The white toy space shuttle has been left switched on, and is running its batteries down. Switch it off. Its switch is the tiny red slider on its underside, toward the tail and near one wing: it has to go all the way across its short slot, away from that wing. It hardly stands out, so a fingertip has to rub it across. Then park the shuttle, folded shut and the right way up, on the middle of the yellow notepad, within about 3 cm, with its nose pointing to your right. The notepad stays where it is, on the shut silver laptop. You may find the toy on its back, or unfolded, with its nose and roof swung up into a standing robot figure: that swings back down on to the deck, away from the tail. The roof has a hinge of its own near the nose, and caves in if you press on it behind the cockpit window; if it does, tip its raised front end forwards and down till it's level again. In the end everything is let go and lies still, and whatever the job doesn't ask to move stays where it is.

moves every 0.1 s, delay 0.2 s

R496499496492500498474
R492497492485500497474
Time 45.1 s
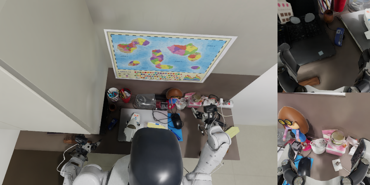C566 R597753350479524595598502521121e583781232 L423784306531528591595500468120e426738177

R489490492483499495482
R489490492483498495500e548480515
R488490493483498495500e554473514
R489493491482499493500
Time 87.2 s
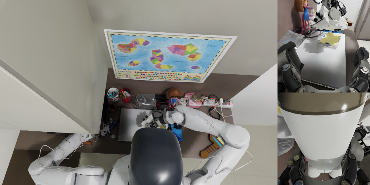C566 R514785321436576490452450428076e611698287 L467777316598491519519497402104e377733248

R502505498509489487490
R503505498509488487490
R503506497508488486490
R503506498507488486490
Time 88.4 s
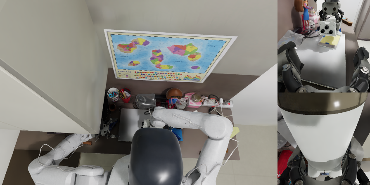C566 R518794319490600498484497401076e583682297 L467777316598490519519497402104e377732249

R502514500500497497490e478496503
R501512499500498498490e476492501
R503508503501498497490
R503507502501499497490
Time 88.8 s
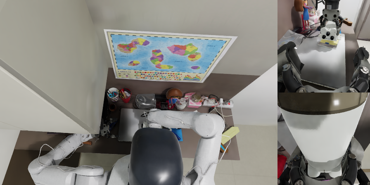C566 R518799318498600499492499400076e574681299 L467777315598491519519497402104e377732249

R501505501
R501506500500499498490e483494499
R502507501e480493498
R503506502501498498490
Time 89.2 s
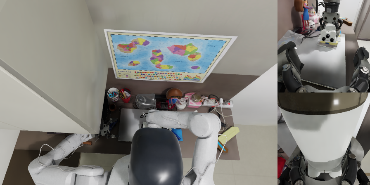C566 R518802318500600500493500400076e569680299 L467777315598491519519497402104e377732250

R503503502
hold
hold
hold
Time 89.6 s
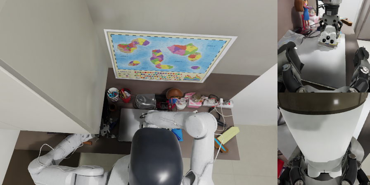C566 R519803318502600500494501400076e564679298 L467777315598491519519497402104e377732250

hold
R500503500
R500505500
R500506500
R500506500e487497498
R500506500e484496498
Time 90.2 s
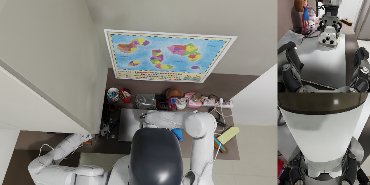C566 R519805319502600501495501400076e563680298 L467777315598491519519497402104e377732250

R502505501
R502504502
R500505501
R500506500
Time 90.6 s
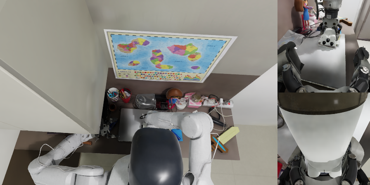C566 R519807319502600501495501400076e560679298 L467777315598491519519497402104e377732250

R500500500
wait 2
R500499499
R500498499
R500498499
hold
